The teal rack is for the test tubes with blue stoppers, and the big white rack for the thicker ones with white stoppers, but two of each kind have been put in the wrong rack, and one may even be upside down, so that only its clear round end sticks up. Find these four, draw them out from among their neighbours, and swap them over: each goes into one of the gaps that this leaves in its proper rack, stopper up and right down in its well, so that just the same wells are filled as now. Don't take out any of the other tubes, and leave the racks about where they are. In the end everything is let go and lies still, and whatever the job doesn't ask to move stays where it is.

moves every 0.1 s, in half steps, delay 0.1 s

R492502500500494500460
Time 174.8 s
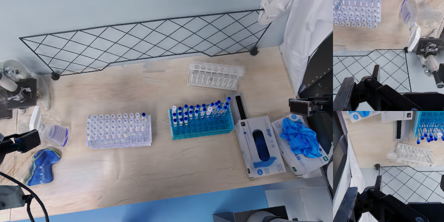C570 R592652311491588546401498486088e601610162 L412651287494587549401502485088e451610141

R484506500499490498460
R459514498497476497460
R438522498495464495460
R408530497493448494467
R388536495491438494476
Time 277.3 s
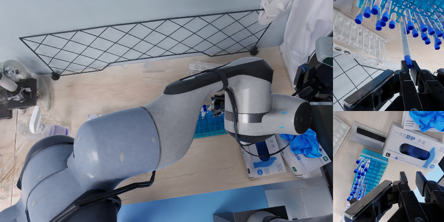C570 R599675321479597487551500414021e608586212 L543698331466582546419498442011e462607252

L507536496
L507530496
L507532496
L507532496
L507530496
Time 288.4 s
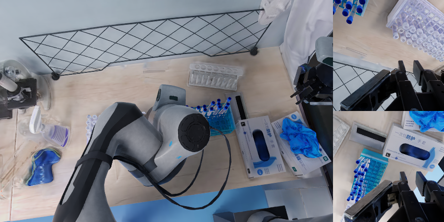C570 R599675321479597487551500414021e608586212 L485686312469587538421499439020e459588185

L383450442499508498500
L383452442497508497500
L383452441496508499500
L384450439494508498500
L384450437494508498500
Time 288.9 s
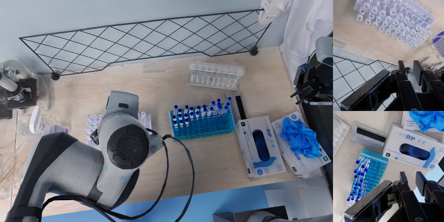C570 R599675321479597487551500414021e608586212 L461678304471588538421501439020e453592166

L386450437494508498500e481554408
L386450437494508498500e489556416
L384450439494508498500
L379450441494506500500
L378450443494506500500
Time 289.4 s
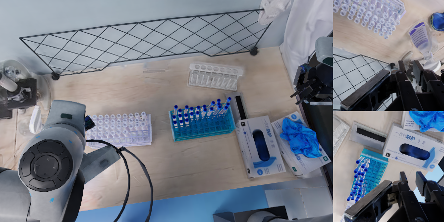C570 R599675321479597487551500414021e608586212 L434669293474589537421502439020e449602150

L379450448493506502500
L392456455493506504500
L403460460492506506500
L429466471494506509500
L445468480494506509500
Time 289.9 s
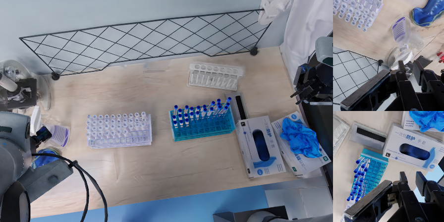C570 R599675321479597487551500414021e608586212 L414663285478591536420505440020e450608143

L466472487494504509500
L477476492492504508500
L483478494491504510500
L485478496491504510500
L485478496493504511500
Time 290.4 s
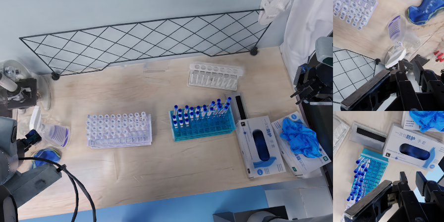C570 R599675321479597487551500414021e608586212 L411662283478591537420505440020e450609142

L486478496493504511500
L486478496494504509500
L486478496494504509500
L486478496494504509500
L486478496494504509500
L486478496494504509500
L488480497494504509500
L492488500495504505500
L498496501
